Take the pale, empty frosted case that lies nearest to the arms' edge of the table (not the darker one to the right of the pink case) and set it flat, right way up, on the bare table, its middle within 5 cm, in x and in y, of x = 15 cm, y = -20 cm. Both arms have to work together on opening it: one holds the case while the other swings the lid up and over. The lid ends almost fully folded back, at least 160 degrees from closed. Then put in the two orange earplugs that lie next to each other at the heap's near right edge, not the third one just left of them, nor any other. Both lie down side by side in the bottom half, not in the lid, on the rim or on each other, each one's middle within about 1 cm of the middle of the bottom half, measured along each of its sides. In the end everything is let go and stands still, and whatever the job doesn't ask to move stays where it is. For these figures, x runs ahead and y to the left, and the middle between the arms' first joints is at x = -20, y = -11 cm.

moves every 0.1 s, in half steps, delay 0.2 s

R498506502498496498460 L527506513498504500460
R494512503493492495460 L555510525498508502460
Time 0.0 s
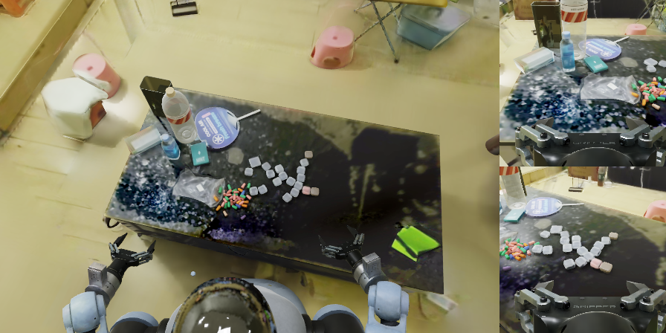C566 R566765306474560576594499533104e567722163 L403764303523558578597497474104e419724159

R492518505493488495460e562482514 L574508535500510500460e451500515
R492510505496492496468e553476507 L550504523500508500468e449488509
R496516498494492497481 L552510519498510500480
R492516499493490495490 L559514525496508500490
R492518503493490495500 L574510533498510500500e455520536
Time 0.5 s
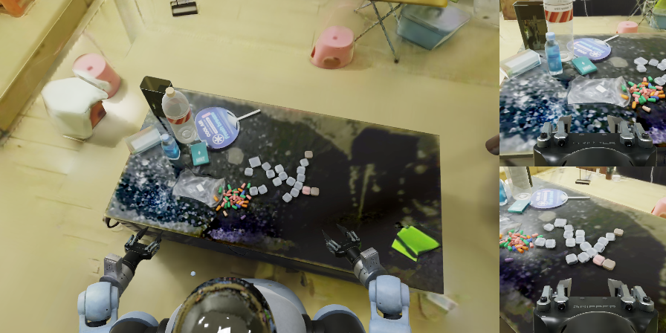C566 R565767307472564572592497539050e576720165 L414766309526559576595497469050e411725162

R494512503496494496500e542482514 L551502525500508500500e456506526
R494512503496492496500e550476515 L552506521498508500500
R492518501493490495500 L559510528498508502500
R492518503491490495500 L574508535500512500500
R496512502496494496500 L552506519498510500500
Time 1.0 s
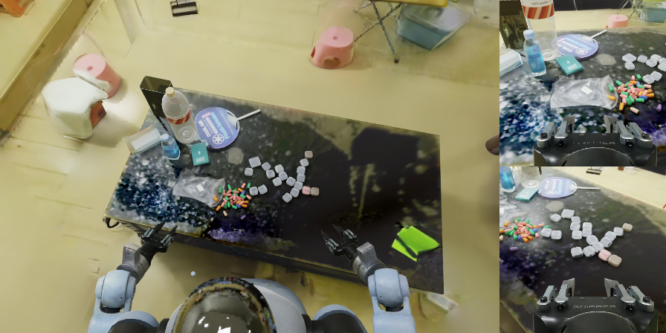C566 R564771308469568566588495546045e586716169 L427769315529562573593498464044e402728169

R496510504496492496500e544476522 L548512518498508502500e411480561
R492516503493490495500e557468529 L559514525498508502500
R494520501491488493500 L573516529496512502500
R494516499494494497500 L548508521498508500500e435490581
R496512502496494496500 L546508522498508502500
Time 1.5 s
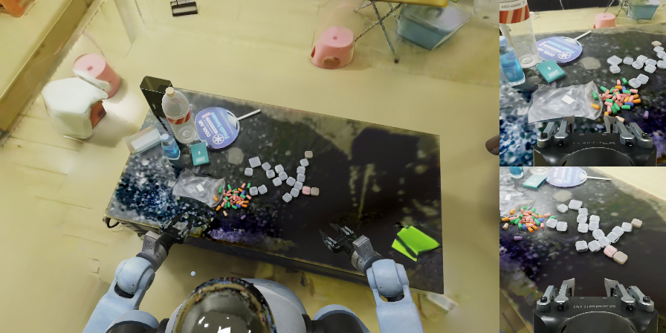C566 R563774309468573560584493553045e597712175 L441772322534563570591498458044e383727185

R494514503496490496500e547468534 L557514527498508502500
R494516505493488495500e558460543 L570512534498512502500
R496516498493492495500 L546510522498508502500e466494586
R494514501494494497500 L544510522500508502500
R494516503493492495500e540470540 L558516523500510500500
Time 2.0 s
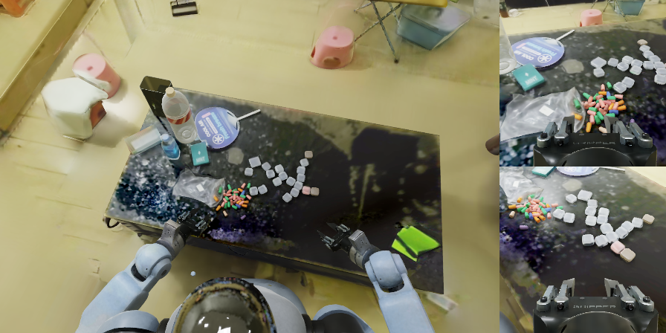C566 R562777310466577554580493560045e607706183 L455774328538564566588498452044e372728207

R494516505493490495500e549460550 L569516528498510500500e499518593
R496514498496492496500 L546510520498506502500e489498577
R496514498496492496500 L544510520502506502500
R494518501493490495500e537464549 L558518517502508500500
R494518505491490493500e544454562 L572522517500510500500e526526562
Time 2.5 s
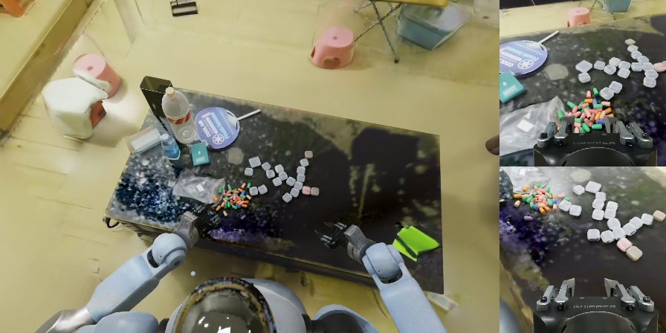C566 R561780310466580548575493565045e615701192 L467777333542565563584498447044e371731225

R498514500493494495500 L548514514500508500500e506504558
R498514498496492496500 L546514514502508500500
R496516502493490495500e527460554 L555522513502508500500
R494516505493490495500e533450569 L573526509502510498500
R498512500496492496500 L547518508500506498500e509500549
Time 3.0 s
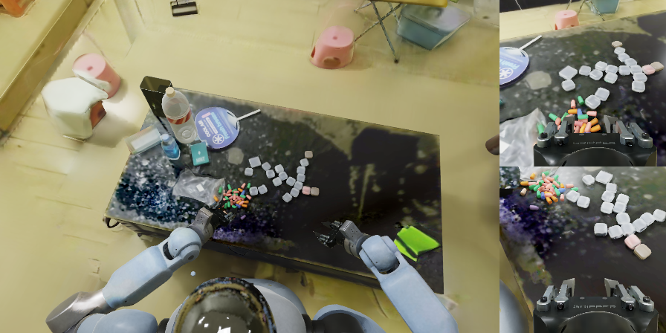C566 R559783311466584542570493571045e622694202 L481781337546564561581498441044e376735236

R498516496494494497500 L545518504500506498500e505492554
R496518500493492495500 L553522509504508500500
R494516505493490493500e520448578 L571528503504510498500
R498512504495492494500e514452561 L546522502502506500500
R498514500495492494500 L544522502502506500500e514498543
